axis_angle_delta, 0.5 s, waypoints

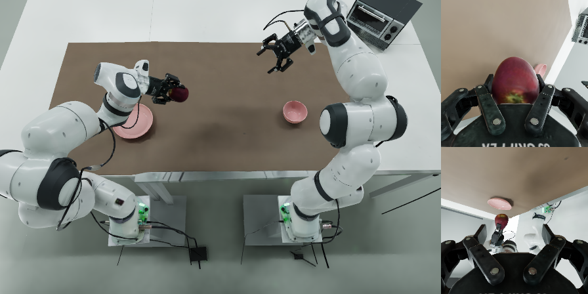R 526 -200 302, -26 75 -61, -88 -45 -18, 87. L 443 153 211, 22 -71 -66, 39 -56 73, 69. Camera -213 1 1156, 39 -2 -92, -1 -100 2

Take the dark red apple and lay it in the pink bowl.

right position: -1.2 11.7 -4.6; rotation: 0.50 0.50 -0.71 29.5
left position: 6.0 -14.2 0.8; rotation: -0.62 -0.47 -0.63 28.9; gripper: 2.9
